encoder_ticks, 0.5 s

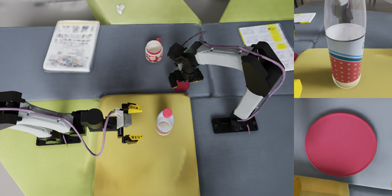R joints 44 101 64 -54 0 32, 214 -195 48, -1 -1 -100, 21 -98 1, 94. L joints -90 79 18 50 0 0, 1 25 155, 0 -98 -18, -100 0 -1, 94. Camera -191 0 885, 38 -1 -93, -7 -100 -2
2547,3193,2778,1429,2050,2412,94,1027,2942,2251,2619,2049,2050,94

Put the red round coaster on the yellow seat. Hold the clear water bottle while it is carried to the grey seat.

2559,3225,2722,1517,2046,2423,94,1025,3151,2380,2692,2050,2051,94
